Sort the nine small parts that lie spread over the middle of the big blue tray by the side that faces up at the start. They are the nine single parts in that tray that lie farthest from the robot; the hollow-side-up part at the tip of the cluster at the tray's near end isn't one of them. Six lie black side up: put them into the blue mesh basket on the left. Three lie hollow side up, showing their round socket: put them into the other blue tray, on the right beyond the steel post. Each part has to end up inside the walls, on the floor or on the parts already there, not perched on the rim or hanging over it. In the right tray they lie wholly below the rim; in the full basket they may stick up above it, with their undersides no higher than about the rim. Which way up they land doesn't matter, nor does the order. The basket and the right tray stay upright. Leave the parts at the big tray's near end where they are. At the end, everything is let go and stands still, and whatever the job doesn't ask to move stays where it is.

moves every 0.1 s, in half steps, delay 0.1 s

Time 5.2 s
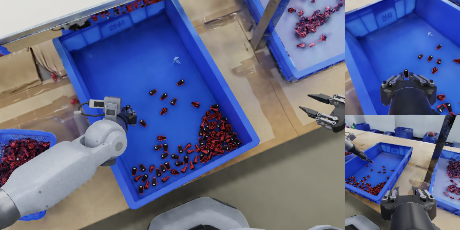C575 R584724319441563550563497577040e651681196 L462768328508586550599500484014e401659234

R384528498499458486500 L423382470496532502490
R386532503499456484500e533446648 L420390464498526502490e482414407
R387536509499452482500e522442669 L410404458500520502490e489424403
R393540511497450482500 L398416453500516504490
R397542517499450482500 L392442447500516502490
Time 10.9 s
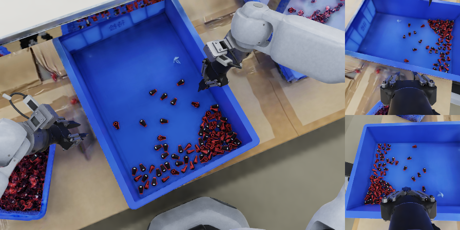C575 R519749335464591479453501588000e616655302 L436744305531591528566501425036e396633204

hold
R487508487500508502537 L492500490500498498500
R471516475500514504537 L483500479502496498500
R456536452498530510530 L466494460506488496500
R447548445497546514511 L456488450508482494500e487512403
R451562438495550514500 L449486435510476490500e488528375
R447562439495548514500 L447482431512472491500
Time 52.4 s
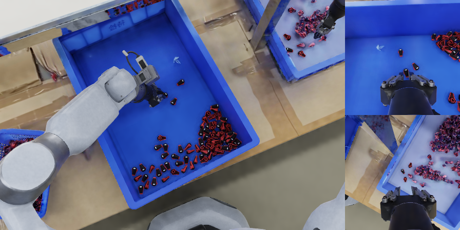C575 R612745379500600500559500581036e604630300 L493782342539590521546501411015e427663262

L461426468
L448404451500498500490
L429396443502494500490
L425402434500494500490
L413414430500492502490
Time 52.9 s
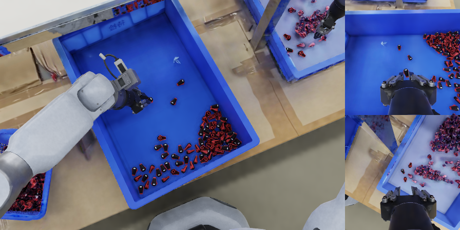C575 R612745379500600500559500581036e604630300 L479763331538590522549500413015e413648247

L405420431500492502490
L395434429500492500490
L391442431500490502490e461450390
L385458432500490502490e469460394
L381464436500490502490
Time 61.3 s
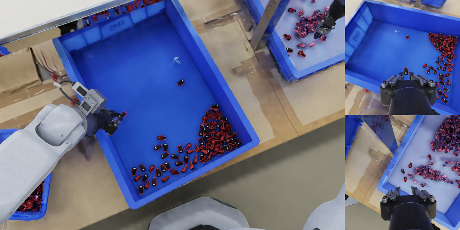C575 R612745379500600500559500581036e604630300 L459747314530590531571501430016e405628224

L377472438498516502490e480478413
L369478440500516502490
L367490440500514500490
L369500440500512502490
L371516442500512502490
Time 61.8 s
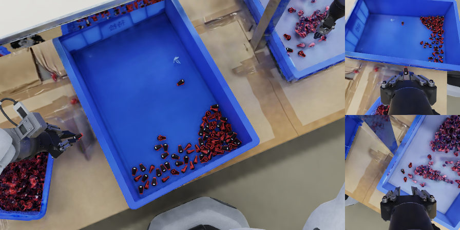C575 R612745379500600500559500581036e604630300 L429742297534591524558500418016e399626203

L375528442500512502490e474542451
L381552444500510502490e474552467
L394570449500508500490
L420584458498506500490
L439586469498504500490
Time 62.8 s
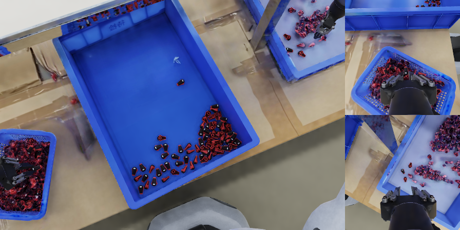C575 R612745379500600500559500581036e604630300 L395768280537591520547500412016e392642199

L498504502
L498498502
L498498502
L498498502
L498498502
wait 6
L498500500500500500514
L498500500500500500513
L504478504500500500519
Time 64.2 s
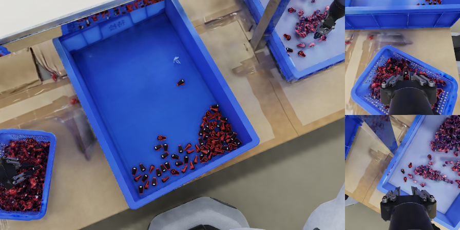C575 R612745379500600500559500581036e604630300 L395768280536591520546501411016e392642200

L508456506500502500512
L531432524500500500507
L548422534
L583424556502502496500
L603434569504502494500e511478521
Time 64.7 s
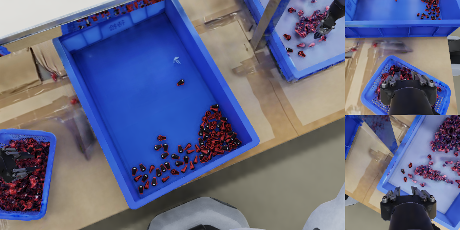C575 R612745379500600500559500581036e604630300 L401755286536591520547500412036e394637199

L617456574e510488537
L621470576502500496500
L629488574502500494500
L627496572502500494500
L627506570500500494500
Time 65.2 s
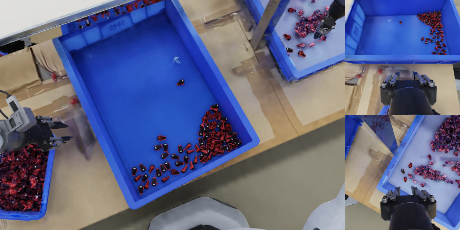C575 R612745379500600500559500581036e604630300 L429746306539589523548502413036e398633211

L625512572500500494500
L623520570500500494500e522532581
L621522572502500494500e524540581
L623528572502498492500
L621532574502498494500
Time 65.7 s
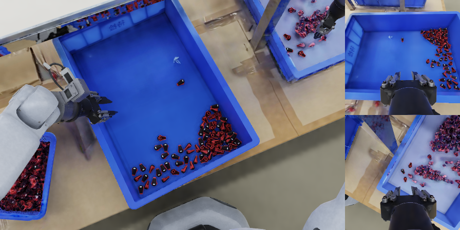C575 R612745379500600500559500581036e604630300 L460749325542587525549501413036e405637231

L617540570
L617542570500500494500
L613552569500500494500e556568581
L607562571502498496500e560578577
L595568559
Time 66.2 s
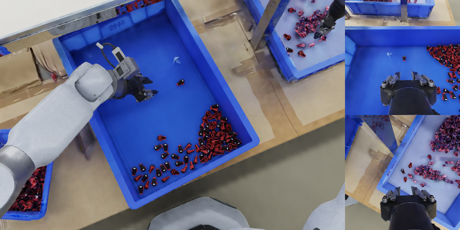C575 R612745379500600500559500581036e604630300 L489759343545585527550501413036e419649253

L582570548500498496500
L547562532
L525550517
L506526508e504534504
L502510502e496522498
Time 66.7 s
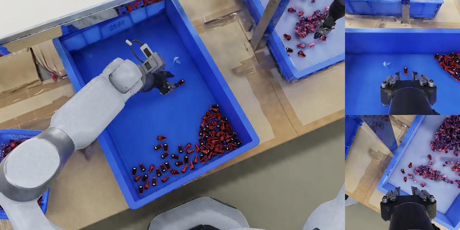C575 R612745379500600500559500581036e604630300 L503773352546584528550501414036e430662264

hold
hold
L498504496
L498504496
hold
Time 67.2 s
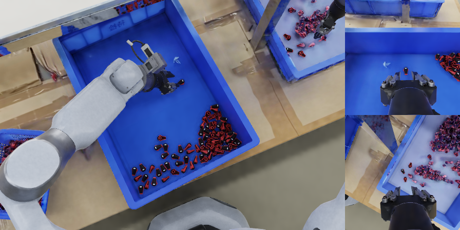C575 R612745379500600500559500581036e604630300 L503774352546584528551501414036e430665264

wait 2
L506516502500498500500
L514532507498496500500
L518538509
L519532511500496500500
L512524511e510528504
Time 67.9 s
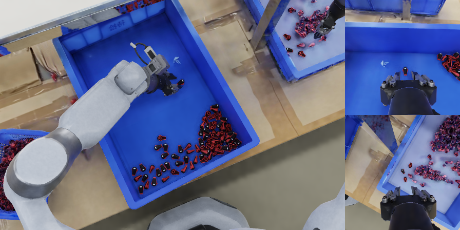C575 R612745379500600500559500581036e604630300 L505779353546584528553500415036e432669265

L514518507e508524502
L508508506500500498463
L506502504500500500463
L502498504502500500474
L504498502502500500486
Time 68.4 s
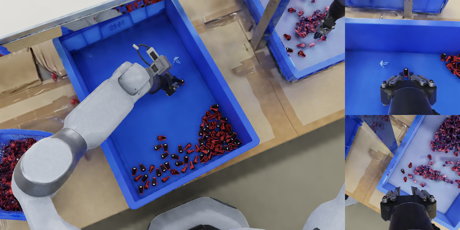C575 R612745379500600500559500581036e604630300 L507783354546584529554500416014e433673266

L504498500500502500486
L502498502500500500486
L500498504
hold
hold
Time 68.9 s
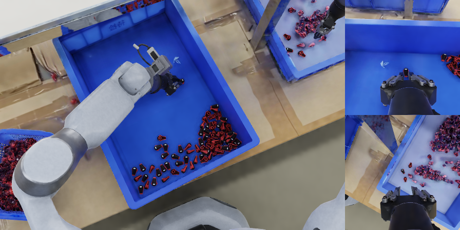C575 R612745379500600500559500581036e604630300 L507783355546584529554500416014e434673266

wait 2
L494480492
L489460481
L468426466
L454404452500502502490
L437398439
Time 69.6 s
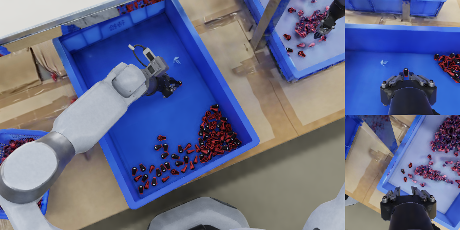C575 R612745379500600500559500581036e604630300 L503773349545584529553500416014e426665261

L431404431500504502490
L416418422498502504490
L410428422498502504490
L400440419498504504490
L394450419498504504490e451438404
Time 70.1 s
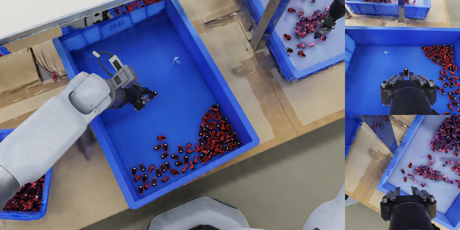C575 R612745379500600500559500581036e604630300 L483751331544586527551500414014e409647242

L390460423498502504490e459446402
L386468422498502506490
L384476422498502506490
L383480424
L381490426498500504490
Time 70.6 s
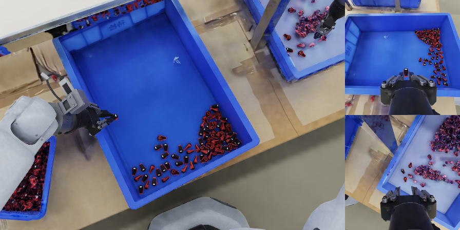C575 R612745379500600500559500581036e604630300 L457743313541588524549501413014e398637219

L379498426496500504490
L379506430498502504490
L373512436500500504490
L373522438498500504490
L373530440
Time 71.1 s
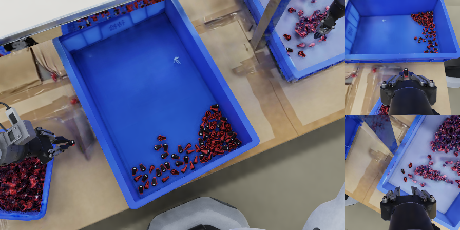C575 R612745379500600500559500581036e604630300 L425744293539590521546501411014e392640196

L376546448498498504490e488542457
L380560454e489542475
L411570474498498502490
L429576487
L460566498
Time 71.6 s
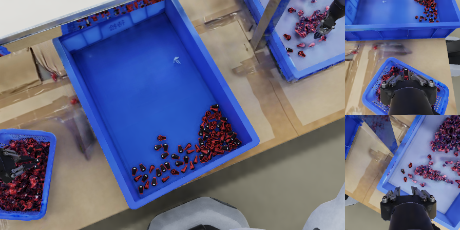C575 R612745379500600500559500581036e604630300 L398756284537591520546501411014e390647190

L478554505
L492536508
L496526508
L498514506
L498506502
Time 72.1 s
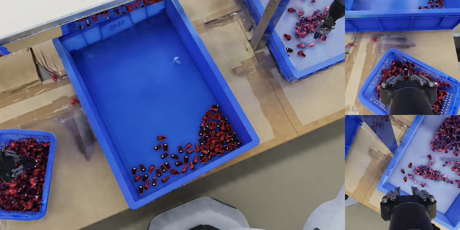C575 R612745379500600500559500581036e604630300 L395766285536591519546500411014e389650197

hold
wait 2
L500502500500500500514
L500500500500500500513
L498476498500500500521
L496452498500500500513
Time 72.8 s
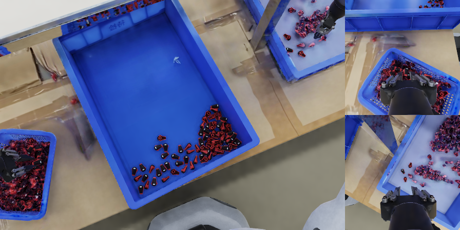C575 R612745379500600500559500581036e604630300 L394767285536591519546500411023e389650197

L488416497502500502507
L484394493
L482410495
L484438495
L490472494
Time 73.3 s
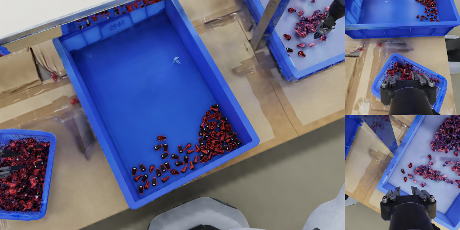C575 R612745379500600500559500581036e604630300 L392747284536591519545501411035e390645189

L494490498
L496500496
L498500496
hold
hold
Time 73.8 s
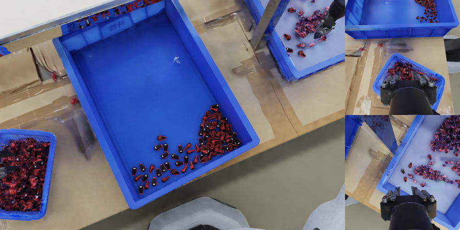C575 R612745379500600500559500581036e604630300 L391744283536591520546501411035e390645188

hold
hold
hold
hold
hold
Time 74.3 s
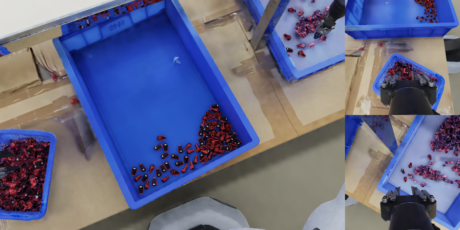C575 R612745379500600500559500581036e604630300 L391744283536591520546501411035e390645188

hold
hold
hold
hold
hold
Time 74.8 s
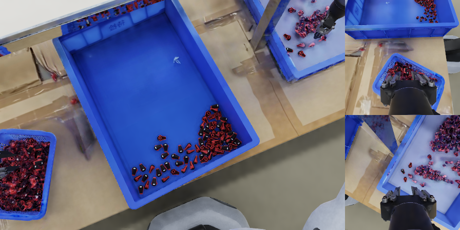C575 R612745379500600500559500581036e604630300 L391744283536591519546501411035e390645188

done
